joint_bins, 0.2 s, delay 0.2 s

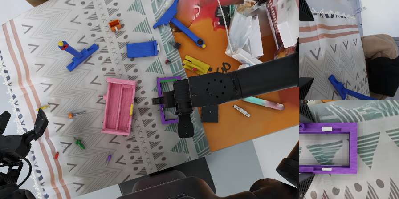R joints -84 -58 120 -136 26 6 71, 239 -144 6, -1 0 -100, 18 98 0, 98. L joints 30 16 39 -150 13 64 -37, 369 356 122, 78 -18 -60, -23 -97 -2, 108. Camera 271 -55 808, -1 -1 -100, -31 -95 1

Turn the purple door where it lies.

132 127 124 128 129 127 129 136 128 128 128 128 128 128 128 255
